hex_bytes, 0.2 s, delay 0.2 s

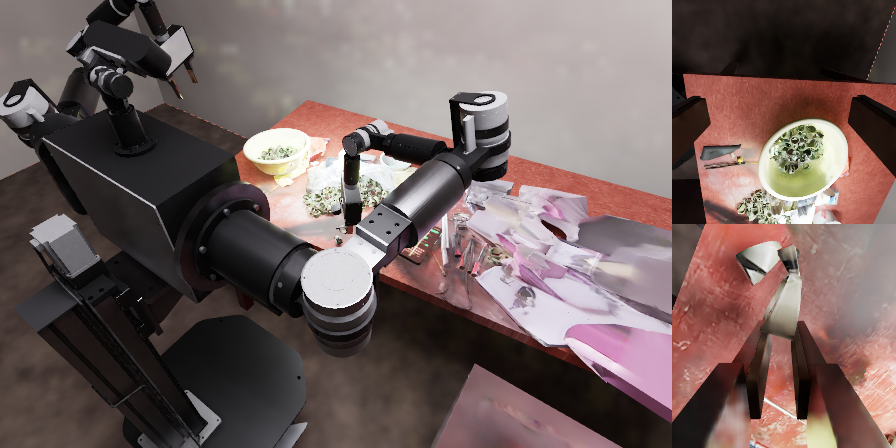R 41 823 815, 0 100 0, -8 0 100, 11. L -480 558 1193, 9 98 19, 39 -21 90, 74. Camera 872, 0 70 71, 100 0 0

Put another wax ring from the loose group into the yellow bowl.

8FB95063677A90B962FFF800800800800800800019
